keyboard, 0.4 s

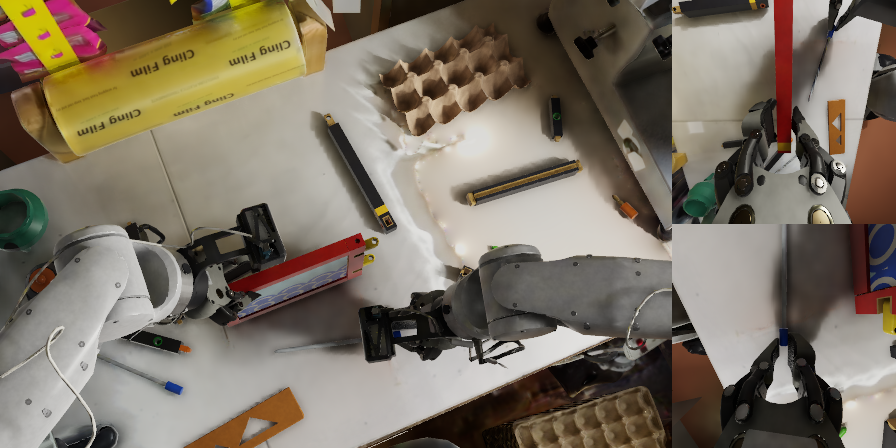R 91 1048 169, -49 87 -6, -14 -1 99, 11. L -114 913 208, 46 86 19, 38 1 -93, 19. Camera 1063, 0 95 30, 100 0 0

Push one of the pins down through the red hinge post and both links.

R> r30 i1 q1 x11 L> x16
